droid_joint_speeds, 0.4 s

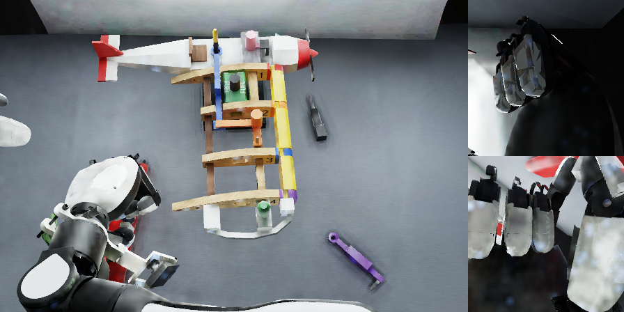R joints -23 -147 121 -78 -70 19, 402 208 31, 3 25 -97, -100 8 -1, 6, tips 38 87 66, 40 57 72, 25 72 4, 40 72 -9, 54 69 -26. L joints 33 -42 77 23 18 -33, 504 352 158, 45 -83 -33, 73 56 -39, 88, tips 21 -128 72, 28 -15 77, 17 -69 6, 31 -69 -8, 46 -70 -20. Camera 169 52 745, 44 0 -90, 0 -100 0

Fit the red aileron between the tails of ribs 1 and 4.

[-0.01, -0.03, 0.03, -0.03, -0.02, 0.01, 0.78, 0.000, 0.010, 0.003, 0.001, -0.008, 0.004, 0.000, 0.000, 0.000, 0.000, 0.000, 0.000, 0.000, 0.000, 0.000, 0.00, 0.00, 0.00, 0.00, 0.00, 0.00, 0.04, 0.000, 0.000, 0.000, 0.000, 0.000, 0.000, 0.000, 0.000, 0.000, 0.000, 0.000, 0.000, 0.000, 0.000, 0.000]
